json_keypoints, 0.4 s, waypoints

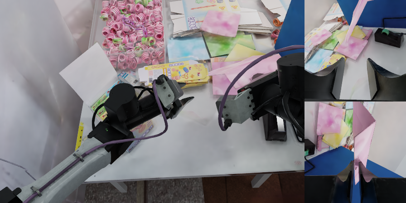R 378 -156 345, 72 40 -57, 49 27 82, 9. L 378 16 295, 56 -83 -4, -80 -52 -31, 40. Camera -2 1 855, 52 16 -84, 9 -99 -13
{"right": {"points": [290.7, -203.9, 413.3, 370.5, -160.3, 333.7, 384.6, -152.4, 357.3]}, "left": {"points": [311.3, 115.5, 300.1, 353.8, 0.3, 285.3, 402.0, 31.5, 304.1]}}

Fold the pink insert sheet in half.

{"right": {"points": [273.1, -203.2, 432.9, 353.0, -151.4, 359.3, 362.2, -145.6, 376.1]}, "left": {"points": [316.4, 108.8, 291.2, 353.8, -8.4, 278.7, 401.7, 19.7, 300.5]}}
